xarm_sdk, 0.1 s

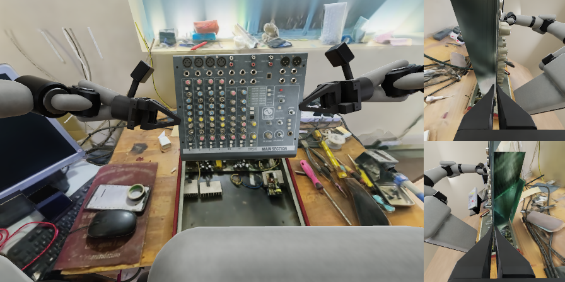R 403 -156 208, -13 96 -25, 86 -2 -50, 4. L 383 147 182, -7 -97 -25, -86 -7 50, 4. Base. Camera 65 62 437, 70 0 -72, 0 -100 0
right.set_servo_cartesian([403.2, -155.6, 208.3, -116.5, -55.7, 29.9])
right.set_gripper_position(39)
left.set_servo_cartesian([382.7, 146.5, 181.8, 116.5, -56.0, -26.5])
left.set_gripper_position(40)
base.move(0.0, 0.0, 0.0)

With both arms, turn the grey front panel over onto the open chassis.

right.set_servo_cartesian([384.2, -156.5, 200.1, -111.2, -48.9, 25.4])
right.set_gripper_position(0)
left.set_servo_cartesian([361.1, 145.6, 175.9, 111.5, -49.0, -22.3])
left.set_gripper_position(0)
base.move(-0.1, 0.0, 0.0)
